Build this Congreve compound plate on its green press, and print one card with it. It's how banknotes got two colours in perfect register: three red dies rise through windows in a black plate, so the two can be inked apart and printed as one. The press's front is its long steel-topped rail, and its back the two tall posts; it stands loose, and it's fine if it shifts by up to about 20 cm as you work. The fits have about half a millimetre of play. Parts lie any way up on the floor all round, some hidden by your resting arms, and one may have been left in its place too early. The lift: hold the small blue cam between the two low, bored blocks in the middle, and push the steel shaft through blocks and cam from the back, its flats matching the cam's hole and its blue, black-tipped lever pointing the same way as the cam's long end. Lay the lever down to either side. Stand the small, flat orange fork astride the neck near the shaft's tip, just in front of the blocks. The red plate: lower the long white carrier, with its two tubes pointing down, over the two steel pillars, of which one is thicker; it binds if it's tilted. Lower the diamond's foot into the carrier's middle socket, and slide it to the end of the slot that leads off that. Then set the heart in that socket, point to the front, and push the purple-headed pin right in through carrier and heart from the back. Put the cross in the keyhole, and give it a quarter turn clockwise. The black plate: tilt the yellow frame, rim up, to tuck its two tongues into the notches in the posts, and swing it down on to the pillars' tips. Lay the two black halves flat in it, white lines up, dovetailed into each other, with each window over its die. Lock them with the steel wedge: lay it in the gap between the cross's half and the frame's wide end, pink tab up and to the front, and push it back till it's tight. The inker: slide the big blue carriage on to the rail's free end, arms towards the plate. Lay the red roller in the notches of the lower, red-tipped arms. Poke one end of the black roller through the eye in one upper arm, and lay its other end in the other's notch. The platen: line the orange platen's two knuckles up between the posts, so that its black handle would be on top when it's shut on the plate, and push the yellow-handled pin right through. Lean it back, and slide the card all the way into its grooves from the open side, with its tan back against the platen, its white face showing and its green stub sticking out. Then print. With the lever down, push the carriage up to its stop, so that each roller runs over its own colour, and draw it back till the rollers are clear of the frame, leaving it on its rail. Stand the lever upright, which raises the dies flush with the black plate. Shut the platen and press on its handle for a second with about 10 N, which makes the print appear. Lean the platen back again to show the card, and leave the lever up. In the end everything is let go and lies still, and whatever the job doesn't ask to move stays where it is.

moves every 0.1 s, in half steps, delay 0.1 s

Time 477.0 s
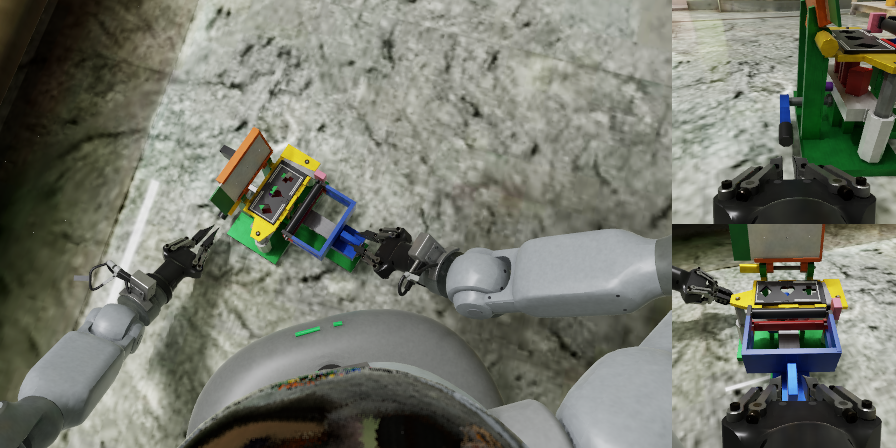C576 R507780313440571536552500586022e621667284 L437811327547548574585500447011e396699222

R482432562497482493500
R473444568497482493500
R477466547500490498500
R492488523
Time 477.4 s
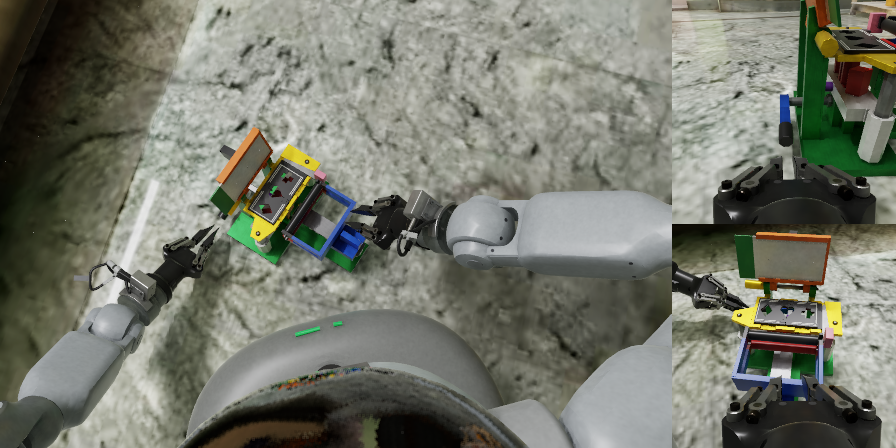C576 R504769322439575527541500591022e622659287 L437811327547548574585500447011e396699222

hold
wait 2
L510510514
L519518528502500498500
L525520539
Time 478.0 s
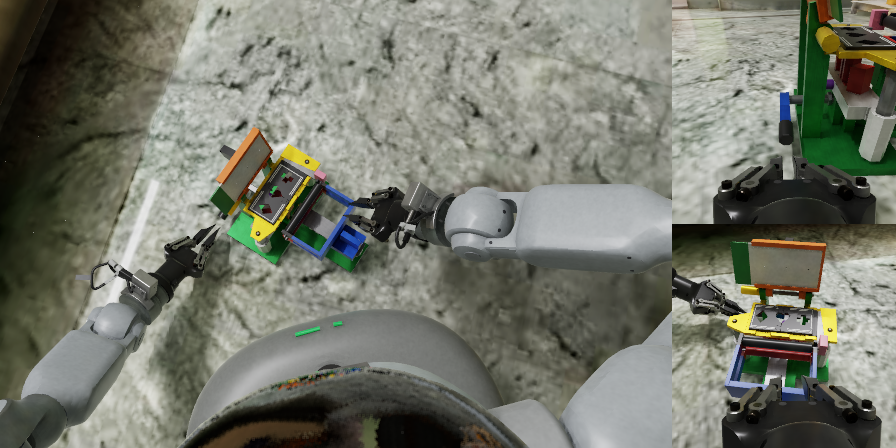C576 R504769324439575527541500591022e622659288 L439813328547548574584500447011e398700224

L517524538
L508516532
L506508523502500500500
L498488512
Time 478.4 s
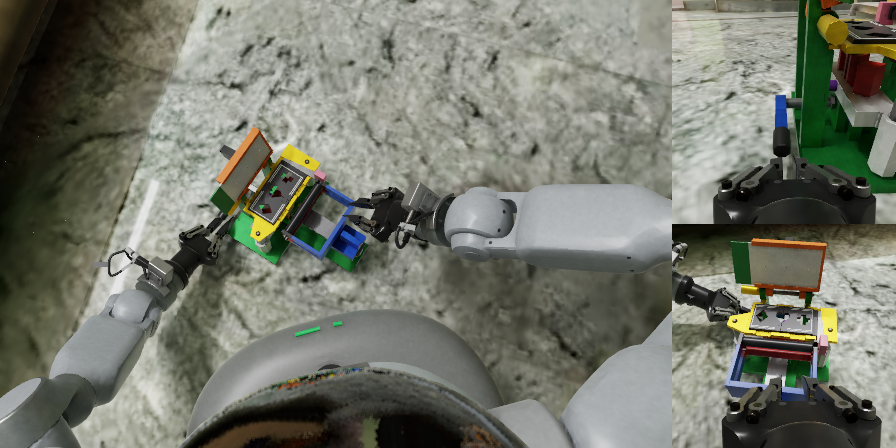C576 R504769324439575527541500591022e622659288 L444816335548547574584500446011e405704229

L495472503504500499500
L494460499e476492467
L499462496504500499500e478492463
L501456504505500495500
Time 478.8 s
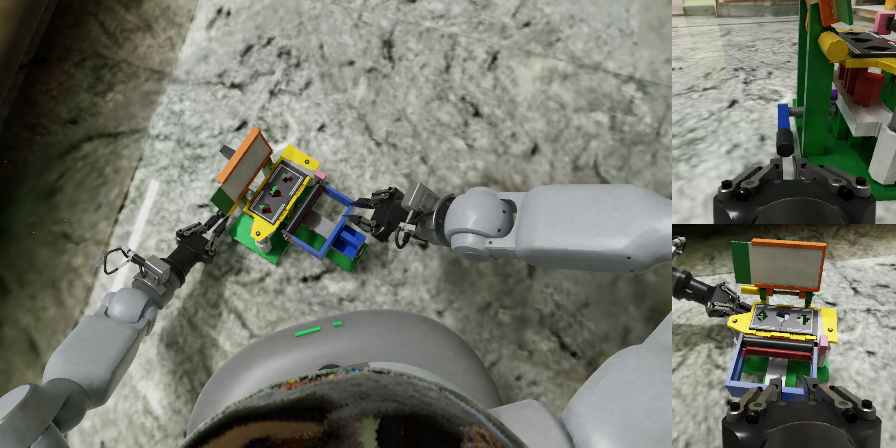C576 R504769324439575527541500591022e622659288 L443812335548546575584500446011e403703227

L505456507505504495500
L508452514507508495500
L509452516507510495500
L510454520507510495500
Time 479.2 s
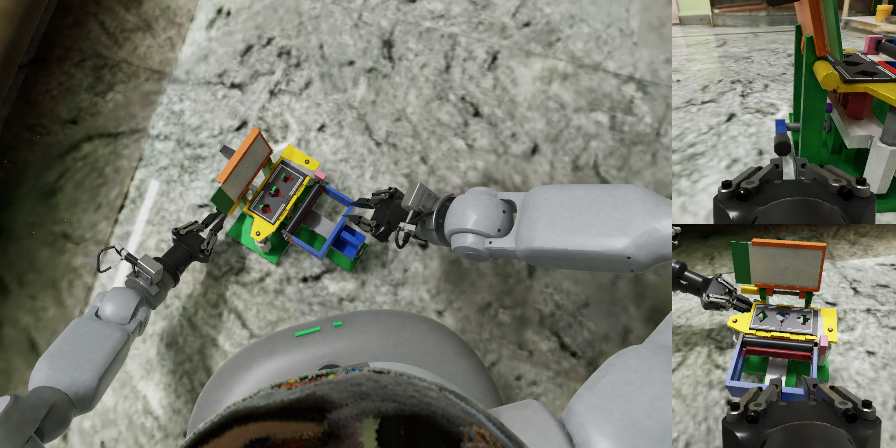C576 R504769324439575527541500591022e622659288 L443806334552543574582500443011e399701224

L512452525509512496500e497498504
L513456527509514496500e502500509
L513460529507512495500
L511468528507510497500
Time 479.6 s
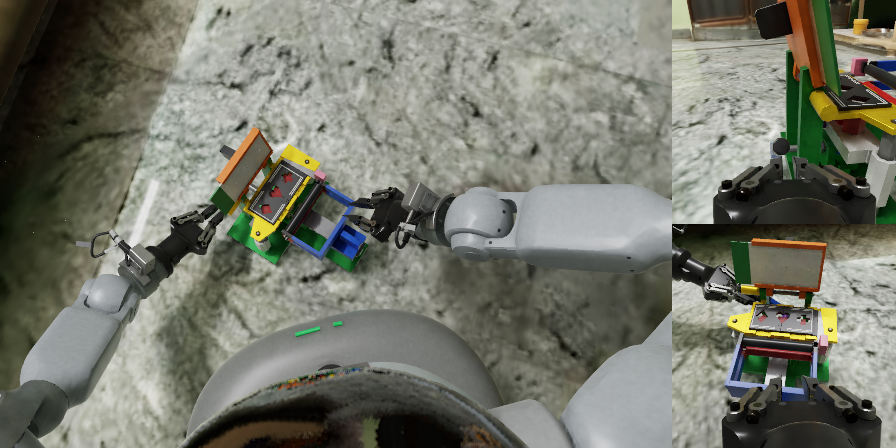C576 R504769324439575527541500591022e622659288 L446799337560539570576500435011e398700225

L509472526507508497500
L510478522505508497500
L510478522505508497500
L512480525505508497500
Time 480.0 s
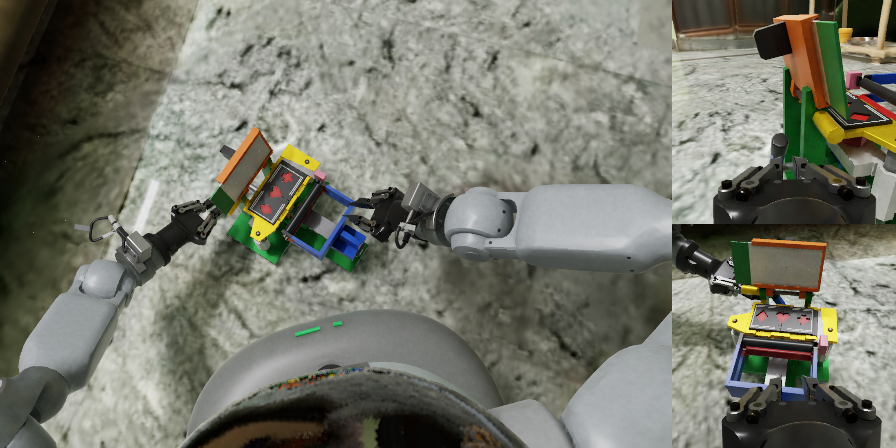C576 R504769324439575527541500591022e622659288 L448794341565536567572500430011e399700229

L510484522505506497500e521512518
L505490515e517512507
L502492513503500496500
L504496509500502498500
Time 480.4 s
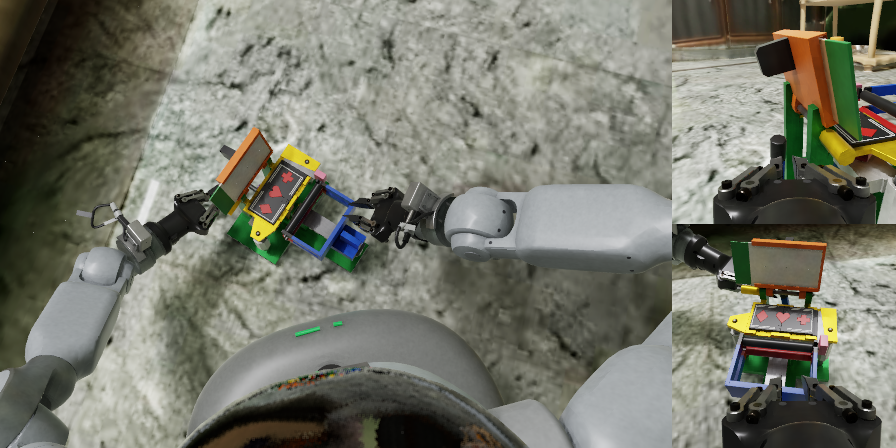C576 R504769324439575527541500591022e622659288 L450792344568533565569501427011e402701232

L505494515502502498500
L505492517
L505494515502502498500
L505492515
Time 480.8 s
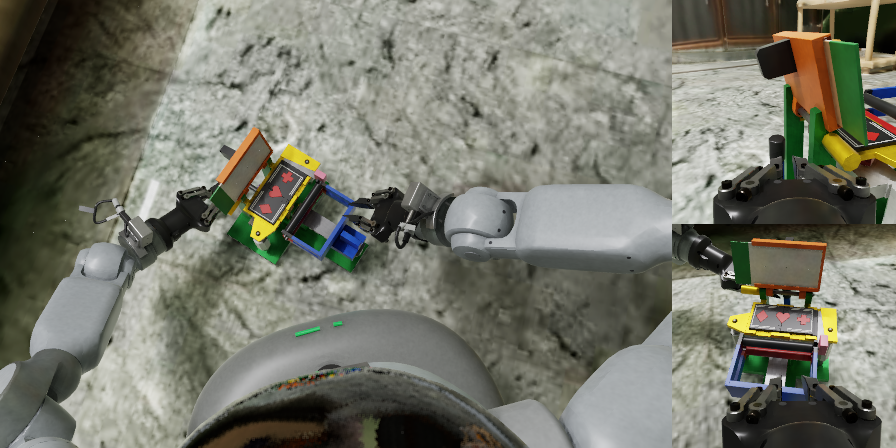C576 R504769324439575527541500591022e622659288 L452791346570532564568500426011e404702235

L502494513e512508502
L499496506e509508498
hold
hold
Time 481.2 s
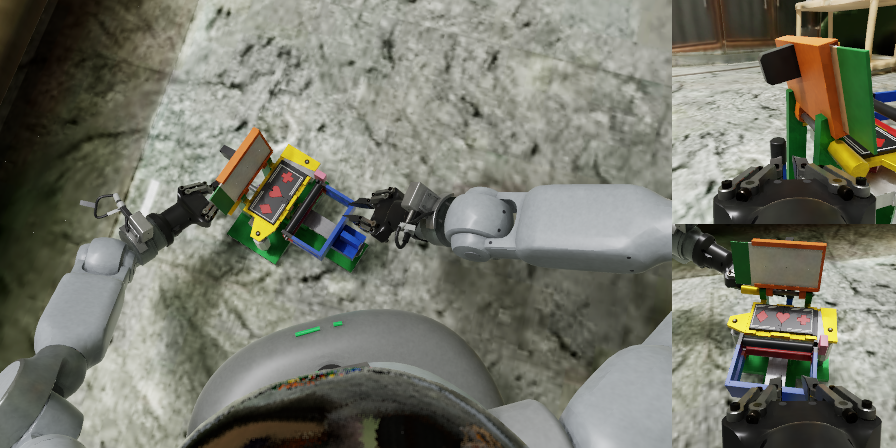C576 R504769324439575527541500591022e622659288 L452790348570531564567501426011e405703235

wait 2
L493498493
L486496485
L476492477
L470488476
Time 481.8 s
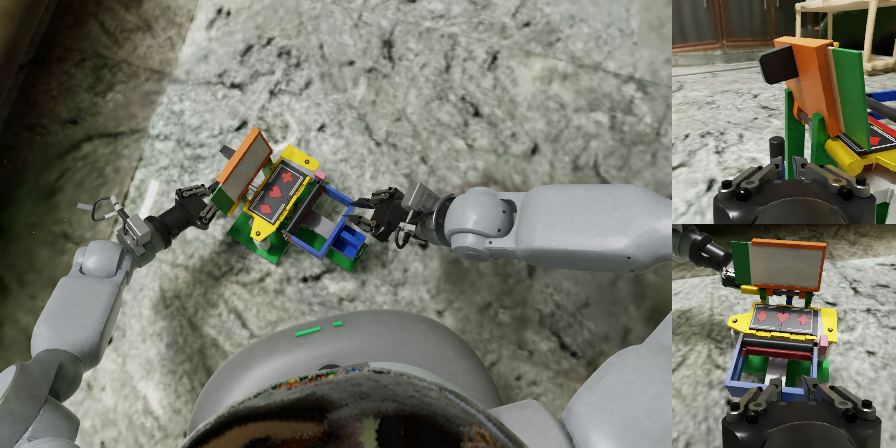C576 R504769324439575527541500591022e622659288 L451790346570531564567501426011e404702233

L470486474
L472486474e486498467
L466516486502496513500e495502475
L457546500505492527500
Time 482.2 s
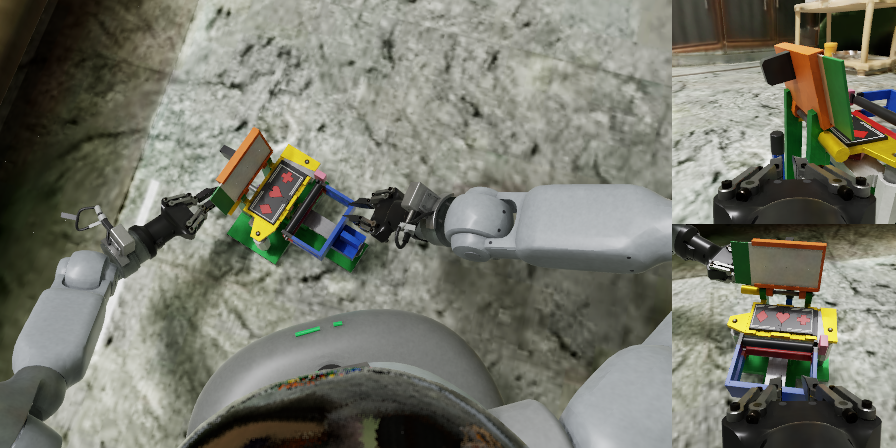C576 R504769324439575527541500591022e622659288 L445789341569533564567502426011e400701228

L473534503502496521500
L473530503504498521500
L459540511509496530500
L455538514514496533500
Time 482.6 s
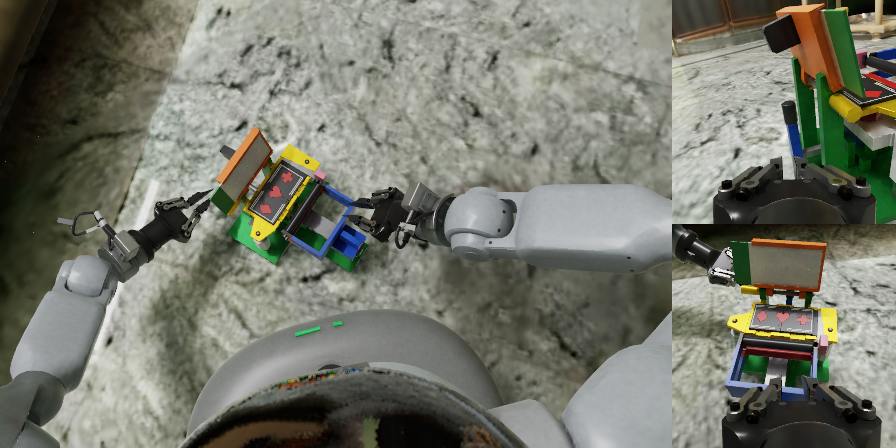C576 R504769324439575527541500591022e622659288 L438797342560542568568517429011e400701227

L458530517516498534500
L466520520518498532500
L469508523519500530500e508506500
L476498522521504528507
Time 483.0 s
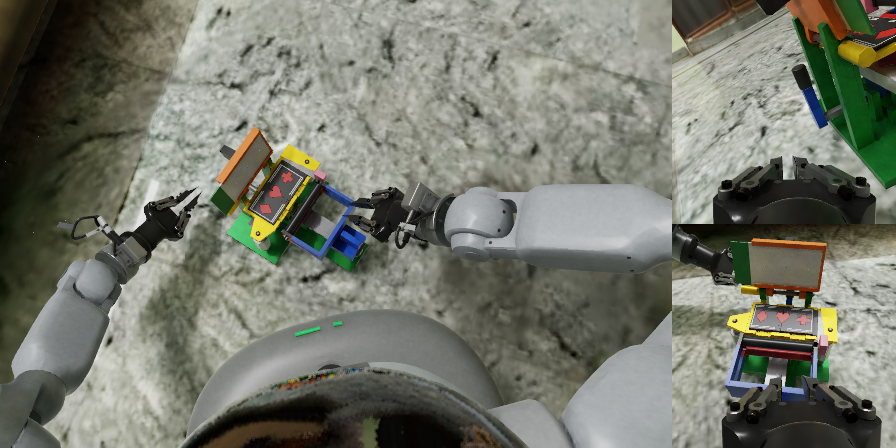C576 R504769324439575527541500591022e622659288 L430802345548547574562541434011e400701228

L473490523523502527507
L482484519526504523512
L492478521528508524508
L499470518529510522511
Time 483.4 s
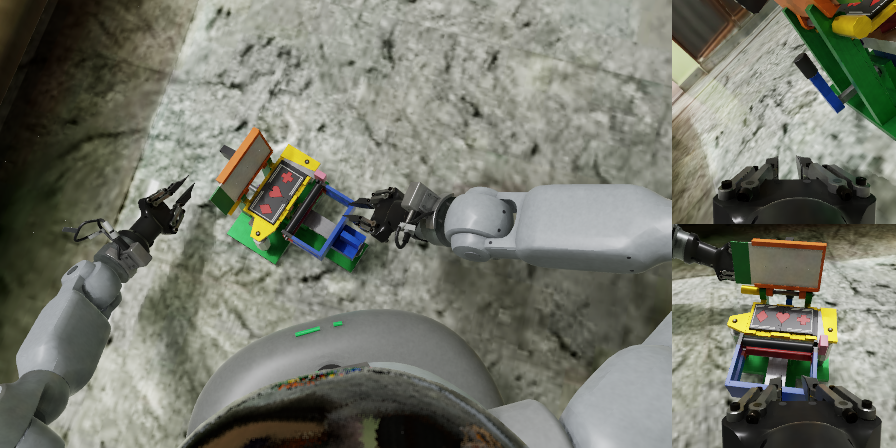C576 R504769324439575527541500591022e622659288 L425800350542541581550564441020e401701228

L505462517529512518508
L512458512530514516511
L517454509530514514508
L526450503530516512510
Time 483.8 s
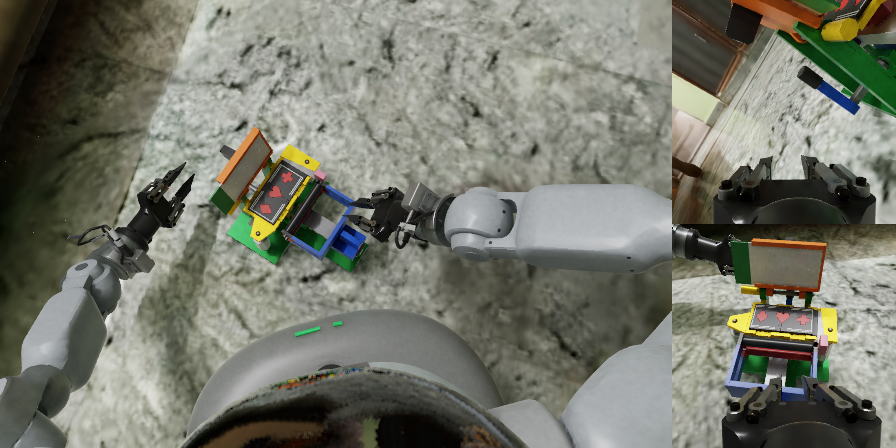C576 R504769324439575527541500591022e622659288 L427791352545529585536581454032e401701230

L531448500529518509507
L536444492529520506500
L539442487530522504500
L544444480528524501500
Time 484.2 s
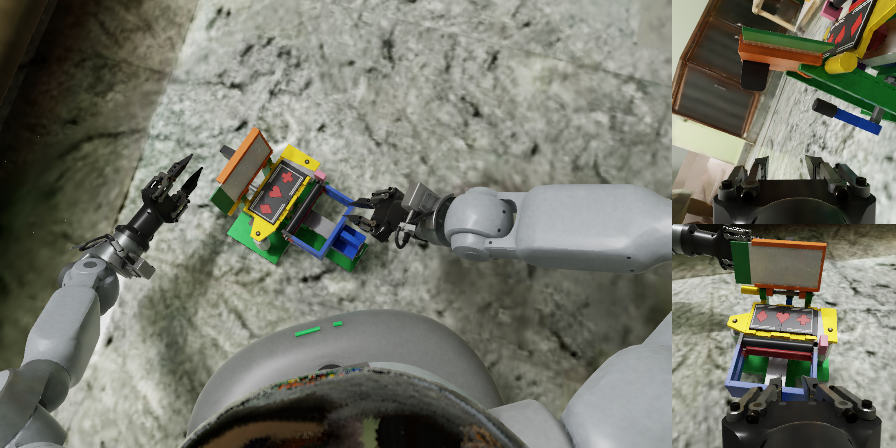C576 R504769324439575527541500591022e622659288 L434780351555513583525592469040e401700233

L545442478527524499500
L548440472525524497500e493484529
L551440469523526496500e492482531
L531468477512518500500
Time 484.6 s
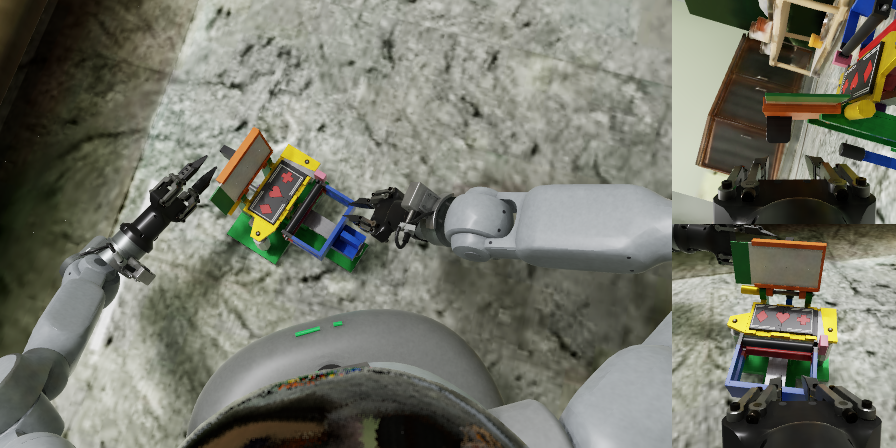C576 R504769324439575527541500591022e622659288 L444767346569496573523596484040e401699237

L505492495
L496500499
hold
hold
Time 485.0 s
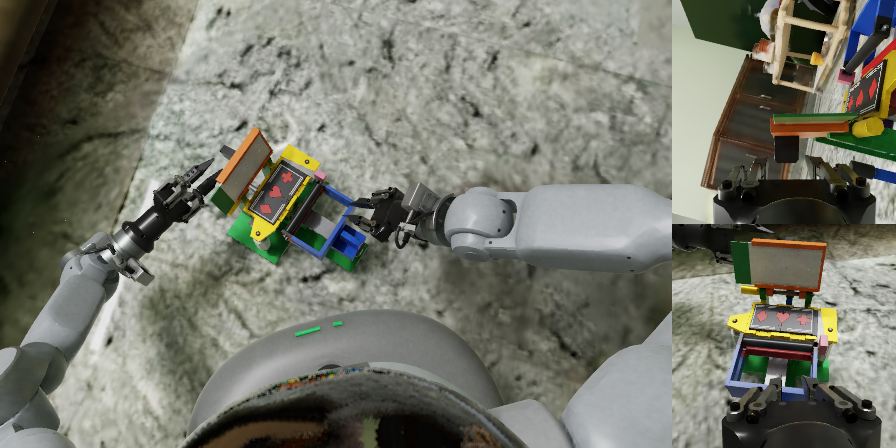C576 R504769324439575527541500591022e622659288 L446764344572494569522597486040e400698239

L511500508
L519498516
L521498518
L515496517
L512498514e506494521
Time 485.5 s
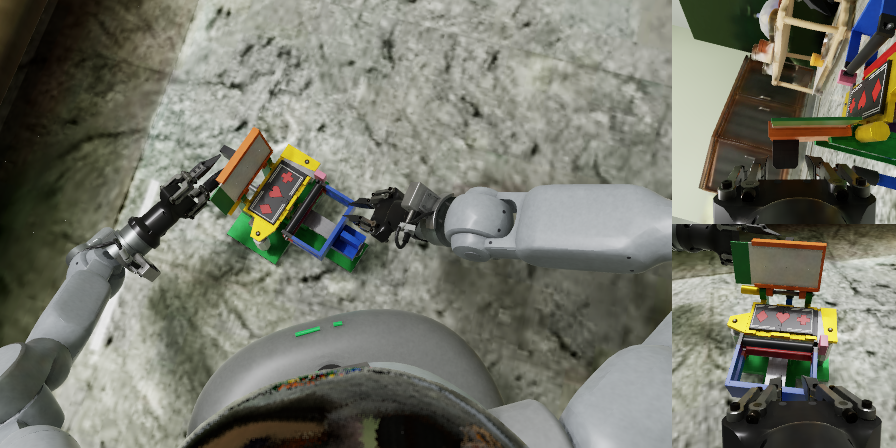C576 R504769324439575527541500591022e622659288 L449765346572494569522597486040e401698240

L512496514e504492523
L515500509
L509500506
L507500505
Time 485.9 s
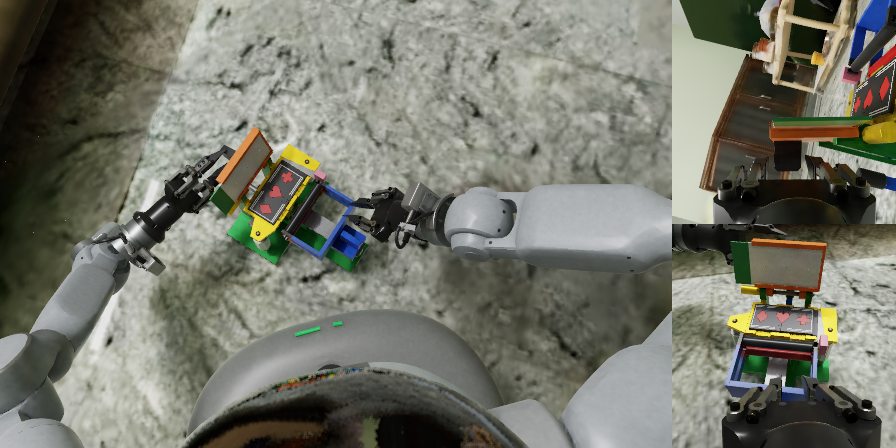C576 R504769324439575527541500591022e622659288 L451764349572494569522597486040e402697243

L503500507
L507498507
L507498507e505496517
L503498505500502500494e503494517
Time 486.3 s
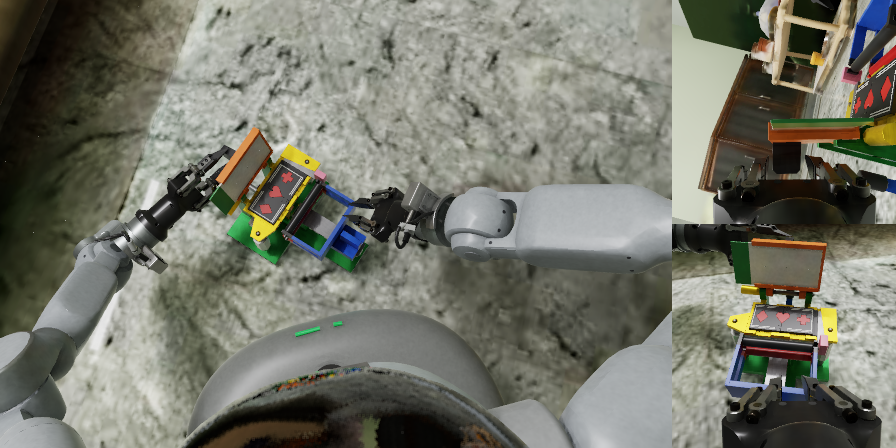C576 R504769324439575527541500591022e622659288 L452764350572494569522597486040e402697244

L504500501500504500494
L500502500500500500487
L502502500500500500487
L502500500500500500487
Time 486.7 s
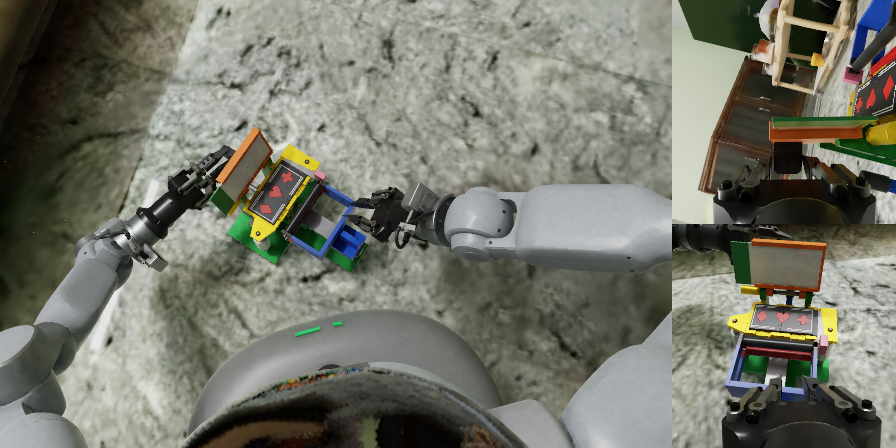C576 R504769324439575527541500591022e622659288 L453764350573494568522597486032e403696245

L500500500500500500487
L500500500500500500494
L500500500500500500494
L500500500500500500494
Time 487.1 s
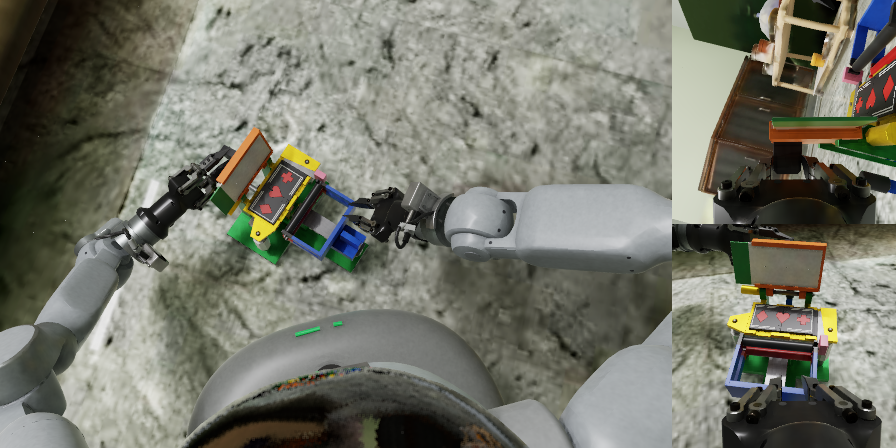C576 R504769324439575527541500591022e622659288 L453764350573494568522597486031e402696245

L500500500500500500504
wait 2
L507496493508500514500
L516492489518500526500
L523490486521502530500
L523490484519500530500
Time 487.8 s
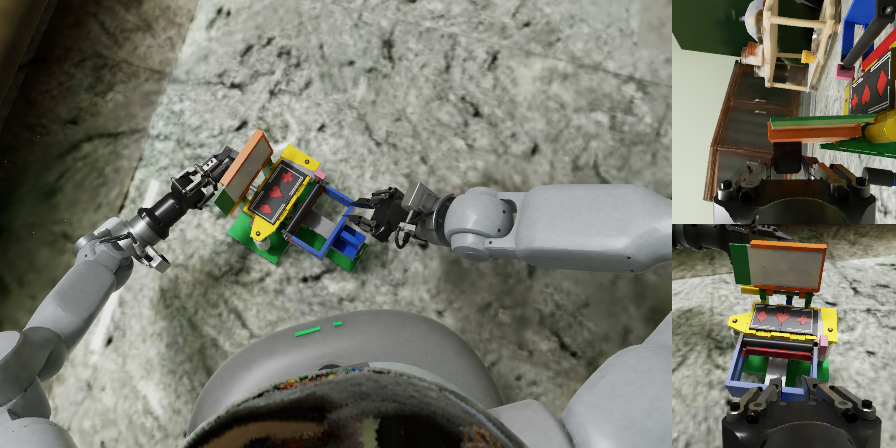C576 R504769324439575527541500591022e622659288 L454763349573497568510599494031e398694243

L525492484518500532500
L528494483519502530500
L528496483519502530500
L526500482518500532500
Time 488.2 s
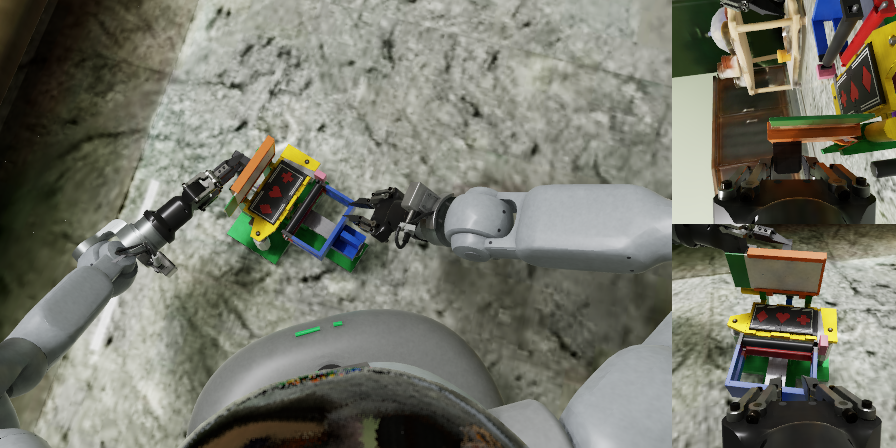C576 R504769324439575527541500591022e622659288 L459762346573504568487599508031e391690239

L526502482518500532500
L526502482519500530500
L526506482519500530500
L525508484518500532500
